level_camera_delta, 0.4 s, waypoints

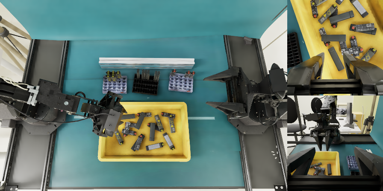R 202 491 164, -100 -6 1, 1 0 100, 68. L -70 655 111, 61 79 -5, -35 21 -91, 33. Camera 806, 1 96 29, 100 -1 0

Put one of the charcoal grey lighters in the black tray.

L534546476526517535499
